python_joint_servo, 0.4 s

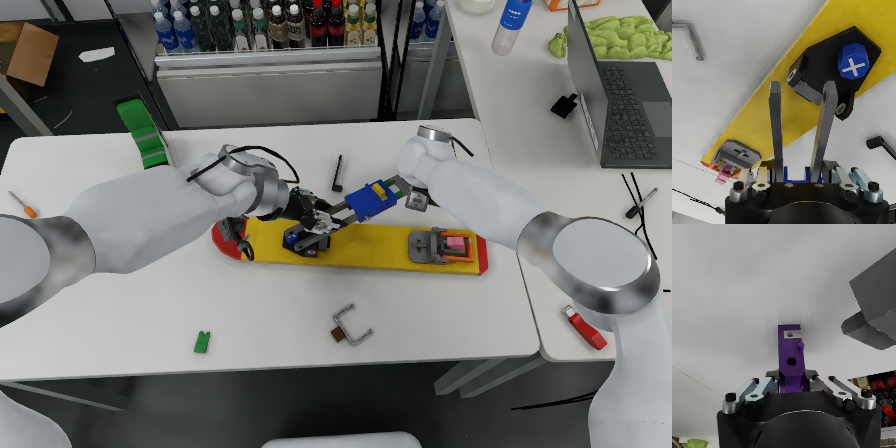R joints 22 77 -92 42 -38 7 -42, 807 -197 40, 66 -22 -71, 33 94 1, 24. L joints 135 66 -68 -76 71 -11 -28, 604 21 103, 22 -66 -72, 85 49 -18, 48. Camera 168 37 896, 47 -1 -88, -3 -100 0
right.servo_j([0.385, 1.343, -1.602, 0.738, -0.672, 0.130, -0.741])
right.gripper.move(0.024)
left.servo_j([2.363, 1.147, -1.185, -1.324, 1.244, -0.190, -0.490])
left.gripper.move(0.048)

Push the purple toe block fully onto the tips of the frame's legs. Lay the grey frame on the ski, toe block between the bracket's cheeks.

right.gripper.move(0.009)
left.servo_j([2.307, 1.104, -1.220, -1.422, 0.994, -0.323, -0.225])
left.gripper.move(0.034)
